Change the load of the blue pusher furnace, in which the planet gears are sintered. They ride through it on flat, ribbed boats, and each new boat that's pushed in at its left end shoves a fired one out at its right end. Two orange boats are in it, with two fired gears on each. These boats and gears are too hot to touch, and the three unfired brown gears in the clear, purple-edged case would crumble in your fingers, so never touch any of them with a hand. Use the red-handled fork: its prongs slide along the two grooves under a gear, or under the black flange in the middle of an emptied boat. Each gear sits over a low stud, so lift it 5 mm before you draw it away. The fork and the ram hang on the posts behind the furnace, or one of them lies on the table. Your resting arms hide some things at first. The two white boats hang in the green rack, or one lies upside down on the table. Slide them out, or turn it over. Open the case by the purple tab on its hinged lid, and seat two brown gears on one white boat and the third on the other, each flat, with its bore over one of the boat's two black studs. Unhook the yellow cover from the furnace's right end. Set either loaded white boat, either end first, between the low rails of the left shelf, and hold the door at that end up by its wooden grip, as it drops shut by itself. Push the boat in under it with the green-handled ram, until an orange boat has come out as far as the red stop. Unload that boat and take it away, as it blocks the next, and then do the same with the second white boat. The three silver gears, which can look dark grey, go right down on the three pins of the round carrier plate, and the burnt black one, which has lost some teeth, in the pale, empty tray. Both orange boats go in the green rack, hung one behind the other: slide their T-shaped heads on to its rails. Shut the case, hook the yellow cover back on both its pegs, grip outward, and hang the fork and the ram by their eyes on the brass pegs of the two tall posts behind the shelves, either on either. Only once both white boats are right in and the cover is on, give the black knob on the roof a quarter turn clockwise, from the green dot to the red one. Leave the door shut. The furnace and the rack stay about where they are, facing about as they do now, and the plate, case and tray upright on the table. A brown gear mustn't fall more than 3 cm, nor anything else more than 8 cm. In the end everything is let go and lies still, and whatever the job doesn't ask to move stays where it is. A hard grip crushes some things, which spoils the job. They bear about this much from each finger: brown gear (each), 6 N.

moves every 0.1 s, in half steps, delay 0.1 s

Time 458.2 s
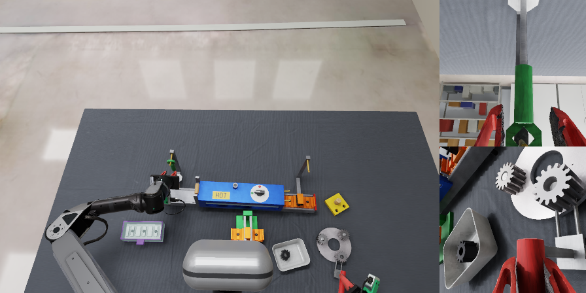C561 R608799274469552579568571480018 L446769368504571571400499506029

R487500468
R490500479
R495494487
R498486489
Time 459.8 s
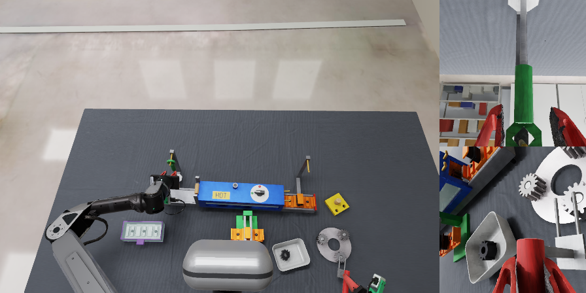C561 R607787274468551580568571481018 L446769368504571571400499506029

R501504496
R501502496
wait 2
R501502504500502498490
R504504517501504494490
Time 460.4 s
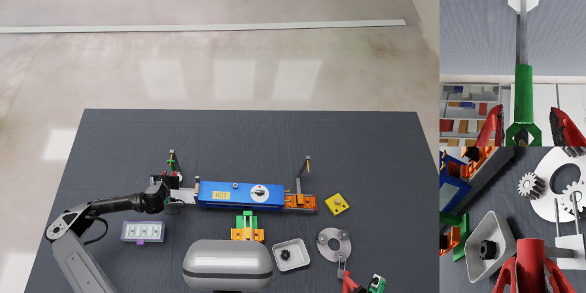C561 R608788274469552579568570480018 L446769368504571571400499506029

R504506534502506490490
R503506550503510488490
R497504559501510488490
R488500563500510490490
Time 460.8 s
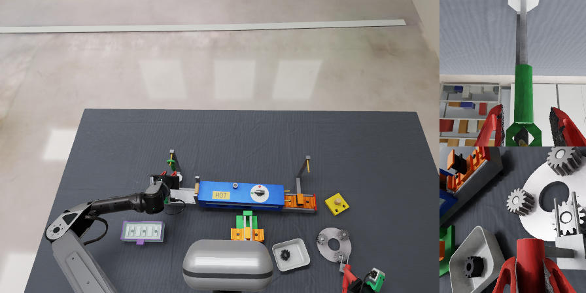C561 R610789282480556580574563475018 L446769368504571571400499506029

R479494563500508492490
R470490559497504497490
R461484555496500501490
R458480548498496501490
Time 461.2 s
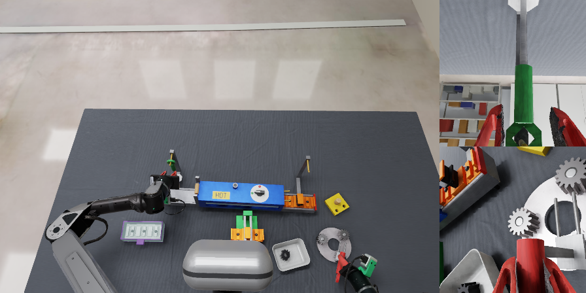C561 R607789292486560579576558470018 L446769368504571571400499506029

R458478538499494504490
R465482529501494504490
R475488519
R486494509
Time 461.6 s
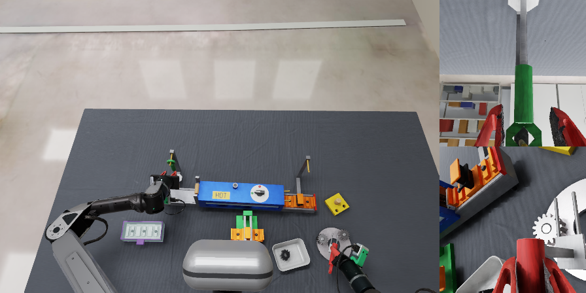C561 R600786298483560578576558472018 L446769368504571571400499506029

R493498503
hold
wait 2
R495502505
R489504514498496501490
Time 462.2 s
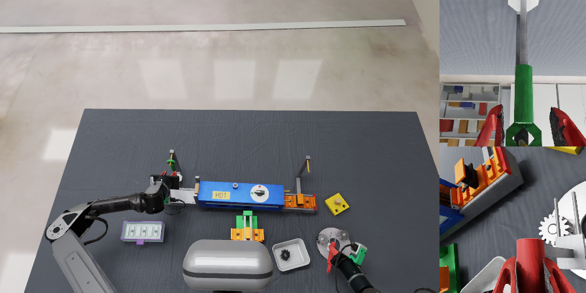C561 R599786298482560578576559472018 L446769368504571571400499506029

R479504528497492503490
R472502543499490506490
R461498553501486506490
R449490560502484509490
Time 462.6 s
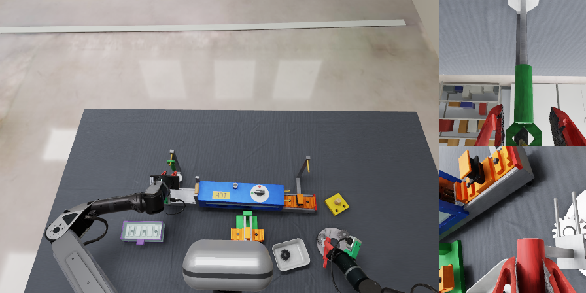C561 R595787304476562575576560475018 L446769368504571571400499506029

R440478564505482513490
R436468565507478516490
R439460560507478514490
R445456553507482512490
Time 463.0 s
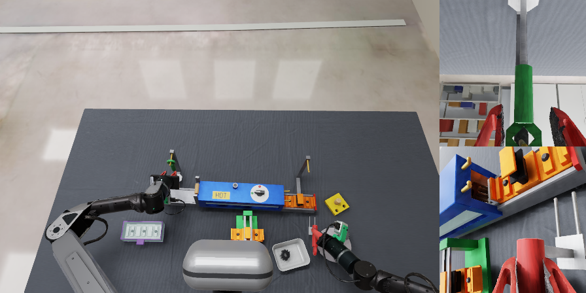C561 R583783315461558571574566486018 L446769368504571571400499506029

R456460541508486510490
R471474526507490506490
R489490514
R497498505
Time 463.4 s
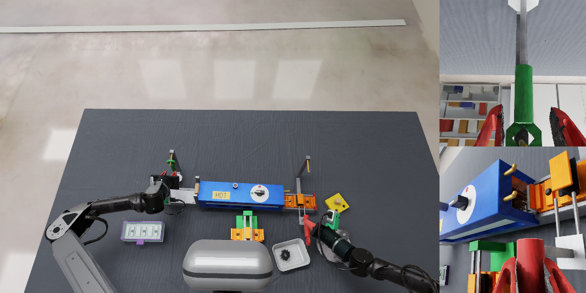C561 R576777321452553570571571495018 L446769368504571571400499506029

hold
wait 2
R500508498
R499514494
R500520490498502500490
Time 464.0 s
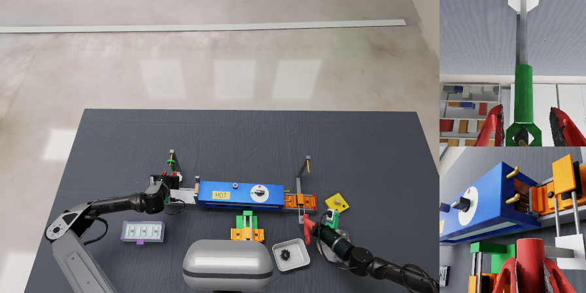C561 R576777322452552570571571496018 L446769368504571571400499506029

R499516494
R499514494
R497514493
R500516492
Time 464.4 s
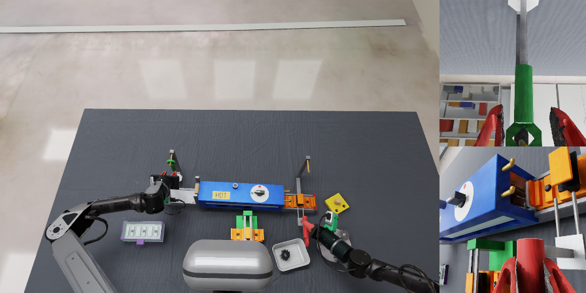C561 R575779320452553570570571495018 L446769368504571571400499506029

R499514494
R501510496
R500510500
R501512502
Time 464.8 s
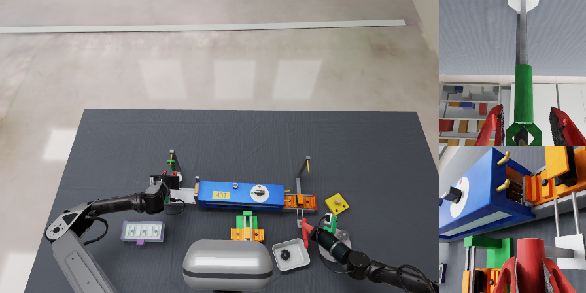C561 R575781320452553570570571495018 L446769368504571571400499506029

R501512502
R501512502
R500510502
R500510502
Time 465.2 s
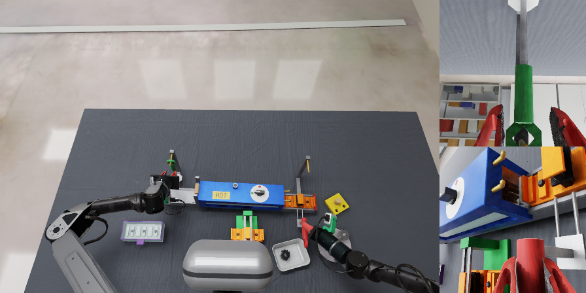C561 R575783320452553570571571495018 L446769368504571571400499506029

R500506500
R500504502
R501504504
R501504506
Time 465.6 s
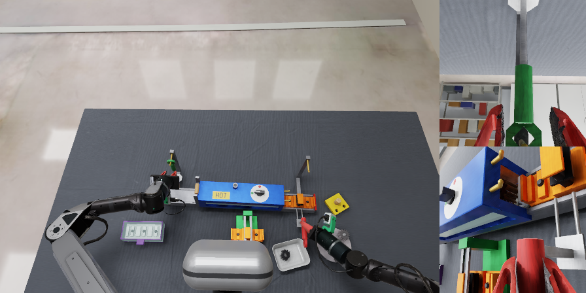C561 R575783321452553570571571495018 L446769368504571571400499506029

R501502506
R501502506
R502500509
R502500509
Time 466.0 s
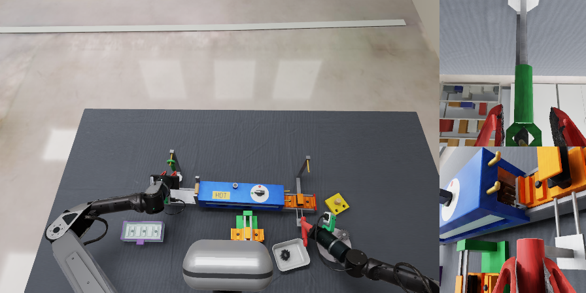C561 R575784322452553570571571494018 L446769368504571571400499506029

R500500508
R499500506
hold
hold
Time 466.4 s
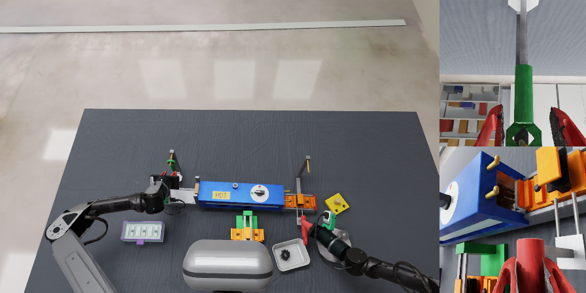C561 R575784323452553570571571494018 L446769368504571571400499506029

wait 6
R501500504
R500500508
R501500513
R499500512
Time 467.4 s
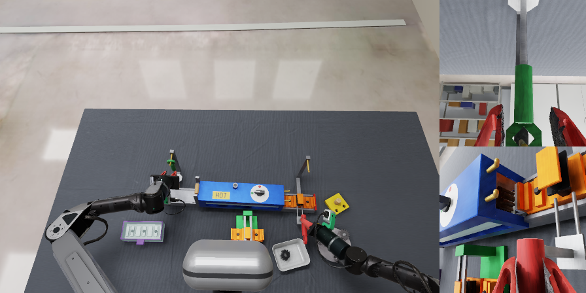C561 R575784324452553570571571494018 L446769368504571571400499506029

R501500521
R500500527
R500498518
R498498518
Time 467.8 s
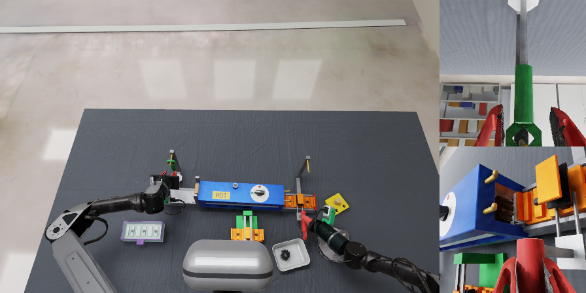C561 R576784328453553570571570494018 L446769368504571571400499506029

R500500525
R501500521
R500500518
R501500523
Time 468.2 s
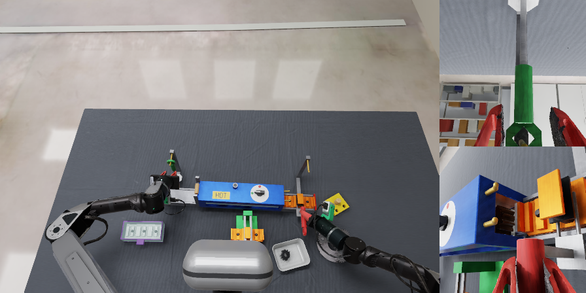C561 R576784332452553570571571494018 L446769368504571571400499506029

R500498518
R498498508
hold
R500496500
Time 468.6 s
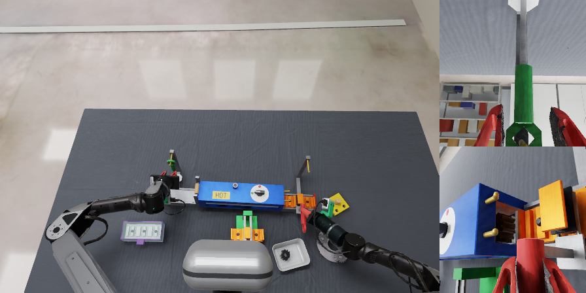C561 R576784334452553570571571494018 L446769368504571571400499506029

R502492499
R502488499
R500488498
R500480498
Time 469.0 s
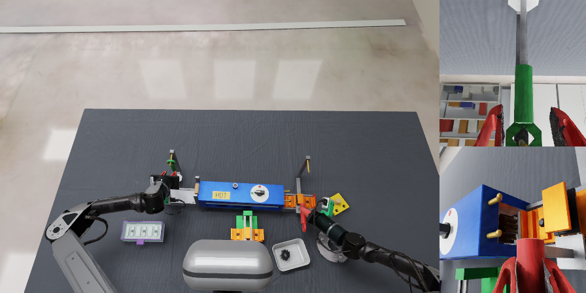C561 R576783335452553570571571495018 L446769368504571571400499506029

R500476498
R500468498
R500464500
R500472490
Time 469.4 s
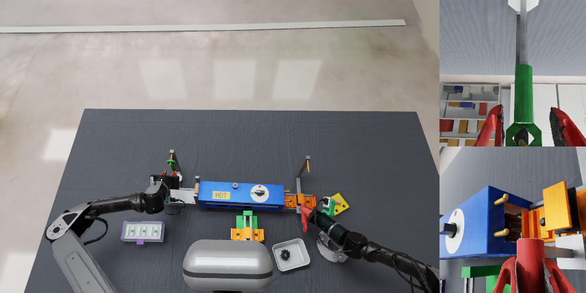C561 R576780334452554569570571493018 L446769368504571571400499506029

R499484479
R500492473
R499496469
R499494469
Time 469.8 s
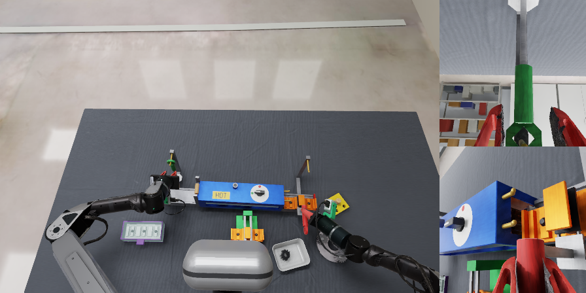C561 R576778330452554570570571494018 L446769368504571571400499506029

R499494471
R500494473
R500494475
R499494477
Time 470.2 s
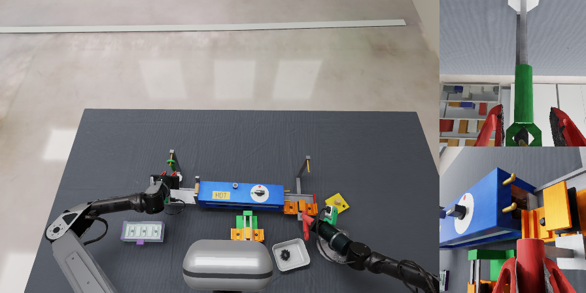C561 R575778325452554569570571494018 L446769368504571571400499506029

R499494479
R497482485
R498470489
R499466496
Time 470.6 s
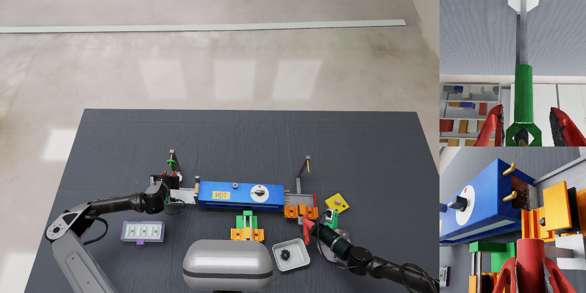C561 R575776322452554569570571493018 L446769368504571571400499506029

R501466496
R501466494
R499468494
R500478498
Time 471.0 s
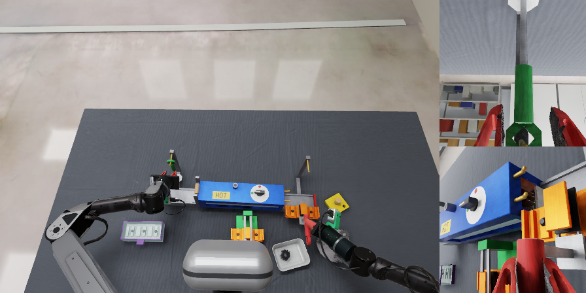C561 R575771320452554569570571493018 L446769368504571571400499506029

R500488500
R498492500
R498492500
R498492500
R498492500
R498494500
